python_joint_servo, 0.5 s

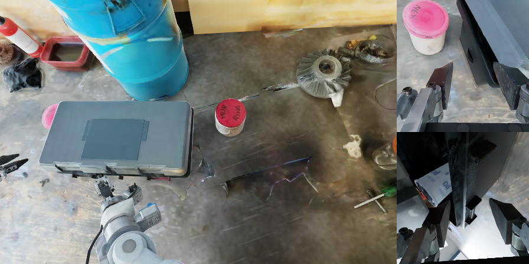R joints -57 68 -34 96 135 25 12, 352 152 160, 56 61 -56, -69 -4 -73, 46. L joints -14 -3 99 -98 -85 -4 13, 403 368 225, 58 -41 -71, -34 -91 25, 45. Camera 293 -206 837, 29 10 -95, 2 -99 -10
right.servo_j([-0.998, 1.195, -0.602, 1.676, 2.359, 0.428, 0.211])
right.gripper.move(0.046)
left.servo_j([-0.251, -0.048, 1.729, -1.719, -1.489, -0.071, 0.225])
left.gripper.move(0.045)

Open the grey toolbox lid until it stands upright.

right.servo_j([-0.910, 1.188, -0.532, 1.869, 2.270, 0.506, 0.446])
left.gripper.move(0.046)
